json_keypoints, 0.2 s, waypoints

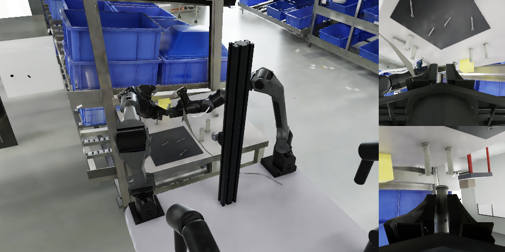R 374 72 110, 69 61 -39, -62 78 12, 13. L 244 163 178, 41 -52 -74, 69 71 -12, 15. Camera -811 448 870, 77 -31 -56, -38 -93 0
{"right": {"points": [290.9, -1.5, 157.2, 383.8, 58.7, 107.9, 363.3, 84.4, 111.8]}, "left": {"points": [194.5, 225.9, 267.2, 256.0, 175.3, 175.8, 232.2, 150.6, 180.0]}}

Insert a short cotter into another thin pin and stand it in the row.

{"right": {"points": [354.4, 1.4, 156.6, 432.3, 54.7, 81.8, 419.9, 70.3, 82.6]}, "left": {"points": [185.5, 243.9, 260.6, 252.6, 203.9, 167.9, 228.2, 178.0, 168.2]}}
